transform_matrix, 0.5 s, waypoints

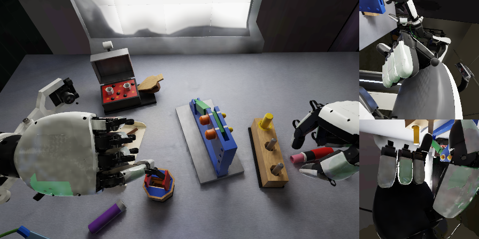R 343 -196 103, -3 85 -53, -100 -2 3, 35, tips 47 102 70, 48 42 73, 23 73 8, 36 71 -7, 49 71 -22. L 302 111 182, -9 -51 -86, -15 -84 52, 34, tips 27 -103 76, 27 -42 79, 18 -73 13, 35 -70 1, 50 -70 -13. Camera 166 30 500, 57 2 -82, -2 -100 -4
right matrix: -0.012 -0.999 -0.031 0.343 -0.529 -0.020 0.849 -0.196 -0.849 0.027 -0.528 0.103; gripper: 0.035; thumb: 0.047 0.102 0.070; index: 0.048 0.042 0.073; middle: 0.023 0.073 0.008; ring: 0.036 0.071 -0.007; little: 0.049 0.071 -0.022
left matrix: 0.985 -0.149 -0.087 0.302 -0.173 -0.843 -0.510 0.111 0.003 0.517 -0.856 0.182; gripper: 0.034; thumb: 0.027 -0.103 0.076; index: 0.027 -0.042 0.079; middle: 0.018 -0.073 0.013; ring: 0.035 -0.070 0.001; little: 0.050 -0.070 -0.013

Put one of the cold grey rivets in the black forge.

right matrix: -0.003 -1.000 0.008 0.334 -0.495 0.008 0.869 -0.180 -0.869 -0.002 -0.495 0.106; gripper: 0.042; thumb: 0.047 0.101 0.070
left matrix: 0.992 0.109 -0.064 0.321 0.032 -0.703 -0.711 0.088 -0.122 0.703 -0.700 0.237; gripper: 0.040; thumb: 0.027 -0.102 0.076
